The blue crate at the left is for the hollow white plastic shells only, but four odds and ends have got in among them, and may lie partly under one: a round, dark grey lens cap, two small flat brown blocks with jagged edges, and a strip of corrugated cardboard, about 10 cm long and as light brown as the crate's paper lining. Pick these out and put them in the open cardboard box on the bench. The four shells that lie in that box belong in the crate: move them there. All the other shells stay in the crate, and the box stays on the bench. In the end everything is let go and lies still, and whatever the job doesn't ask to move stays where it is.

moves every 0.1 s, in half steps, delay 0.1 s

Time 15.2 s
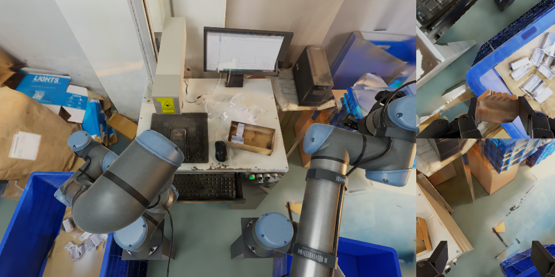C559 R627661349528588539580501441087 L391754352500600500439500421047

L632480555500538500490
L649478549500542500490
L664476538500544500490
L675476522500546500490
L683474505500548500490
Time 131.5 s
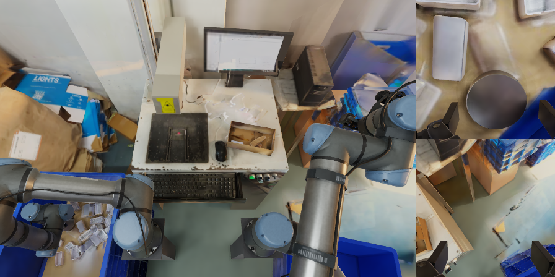C559 R627661349528588539580501441087 L304843307500600499427500431086

L502514500
L502512500
L500510500
L502512500
L502510500
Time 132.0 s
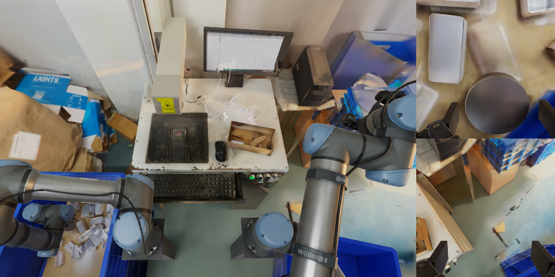C559 R627661349528588539580501441087 L304845307500600499427500431086

L502510500
L500508500
L502508500
L502508500
L502508500
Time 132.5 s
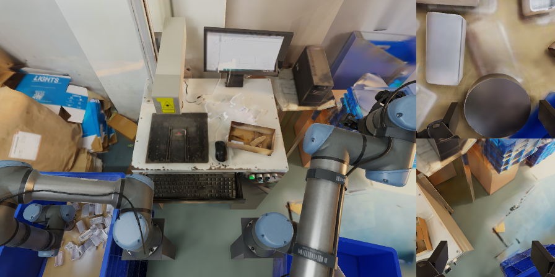C559 R627661349528588539580501441087 L304847307500600499427500431086

L502508500
L502508500
L502508500
L500508500
L500508500
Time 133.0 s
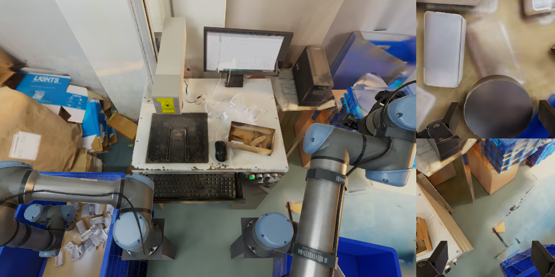C559 R627661349528588539580501441087 L304848307500600499427500431086

L502508500
L502506500
L502504500
hold
L502504500
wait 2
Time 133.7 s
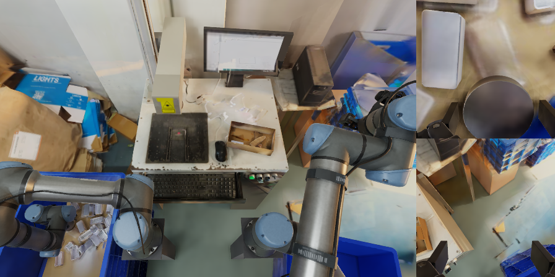C559 R627661349528588539580501441087 L304849307500600499427500431086

hold
L502500500500500500471
L502500500500500500471
L500498500500500500472
L500498500500500500484
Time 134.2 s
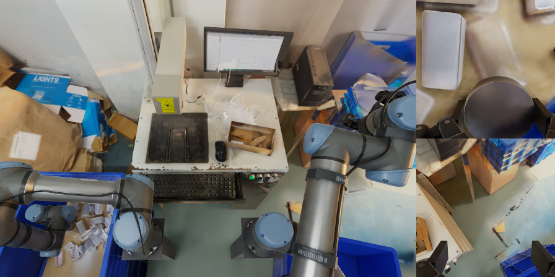C559 R627661349528588539580501441087 L304849307500600499427500431073

L500498500500500500484
L500498500500500500484
L500486500
L498474500
L498466500
L498466500
L500466500
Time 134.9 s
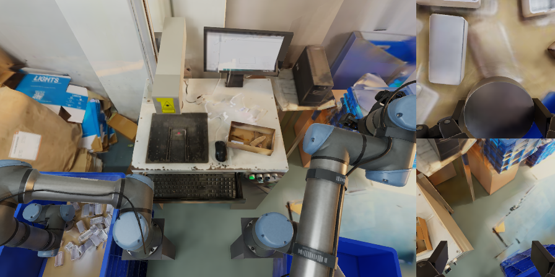C559 R627661349528588539580501441087 L304844307501600499427500431073

L498466500
L498466500
L498466500
L498466500
L498468500
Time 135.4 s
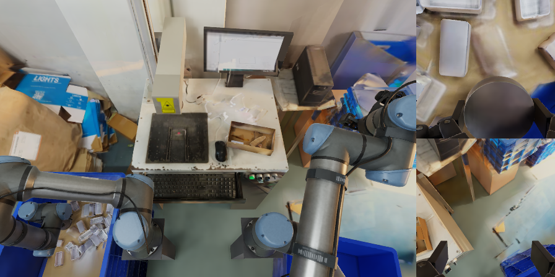C559 R627661349528588539580501441087 L304837307501600499427500431073

L498480500
L500490500
hold
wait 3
L499492504
L502474513500502500490
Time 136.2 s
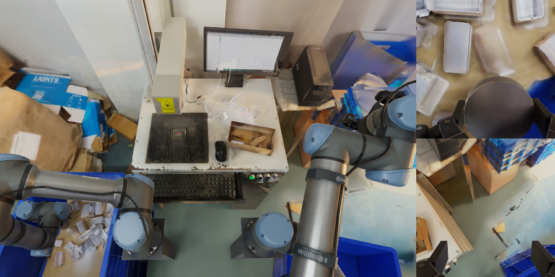C559 R627661349528588539580501441087 L304834307500600499427500431073

L509446526500506500490
L518416540500510500490
L530390553500512500490
L542372562500514500490
L558358567500516500490
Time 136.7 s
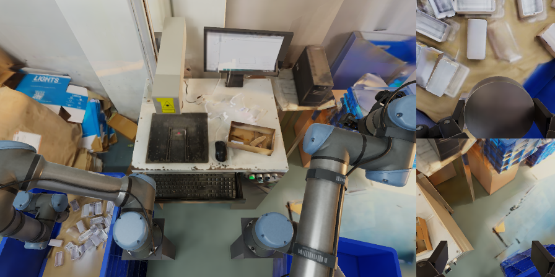C559 R627661349528588539580501441087 L309814317501600499423500437073

L577352571502518500490
L598350571502520500490
L615354566500520502490
L631362559500522502490
L643374550500522500490
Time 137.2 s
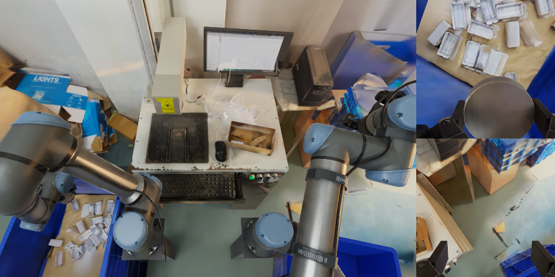C559 R627661349528588539580501441087 L332780332500600500414500449073

L651390539500522500490
L651406529500520500490
L649424518500518500490
L639442508500516500490
L628458502500516500490
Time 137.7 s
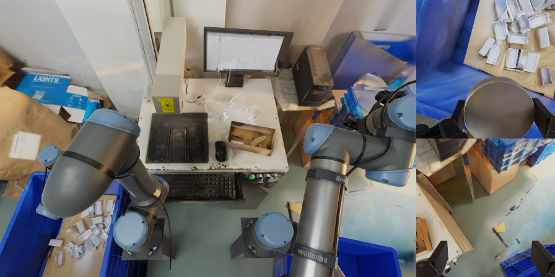C559 R627661349528588539580501441087 L363761338500600500407500463073

L611472496500514500490
L591482494500512500490
L567490493500508500490
L540494494
L517498497
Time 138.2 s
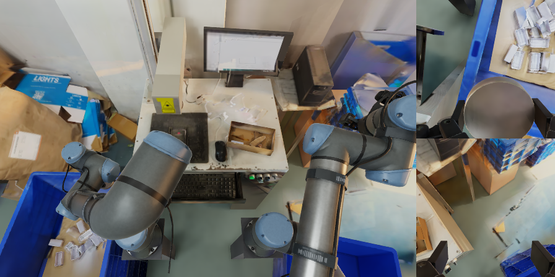C559 R627661349528588539580501441087 L386755338500600500404500472073

L504500499
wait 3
L504500503
L512498511500504500490
L524496523500508500490
L538492536500512500490
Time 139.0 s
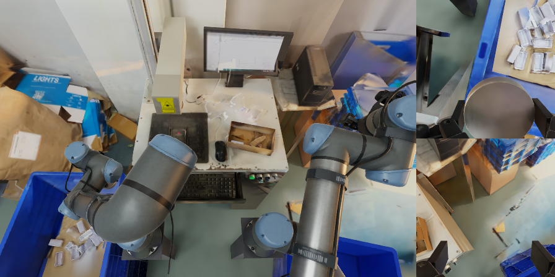C559 R627661349528588539580501441087 L388755339500600500403500474073

L554490546500516500490
L569486553500520500490
L582484558500522500490
L598482561500524500490
L613482558500526500490
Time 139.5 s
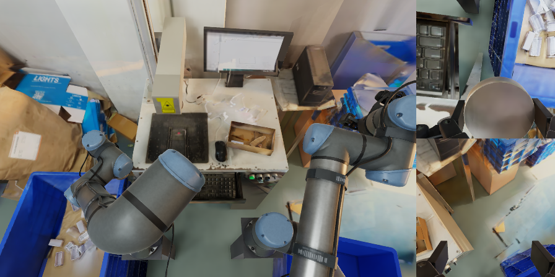C559 R627661349528588539580501441087 L405752351500600500401500489073

L628480551500528500490
L638478543500530500490
L650476533500532500490
L657474520500532500490
L662474505500532500490
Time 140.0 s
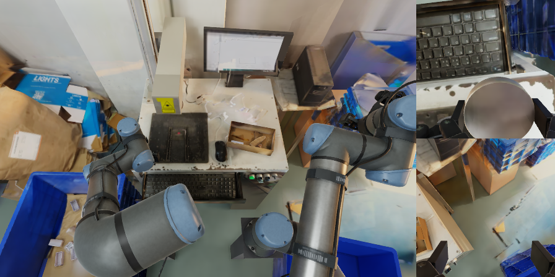C559 R627661349528588539580501441087 L437747360500600500401500513073

L666474489500532500490
L665474472500532500490
L659474459500532500490
L650474445500530500490
L640476435500530500490
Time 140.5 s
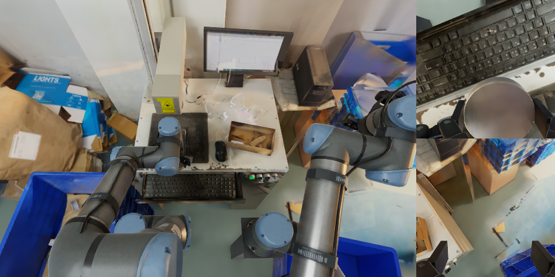C559 R627661349528588539580501441087 L474741354500600500408500538073

L627478426500528500490
L614478423500526500490
L600480422500524500490
L585482425500520500490
L569484432500518500490
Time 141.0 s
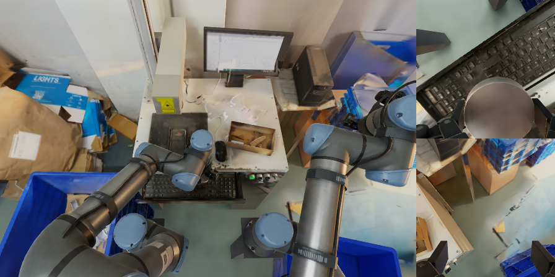C559 R627661349528588539580501441087 L500736336500600500417500556073

L552488443500514500490
L537490457500510500490
L522494474
L508496489
hold
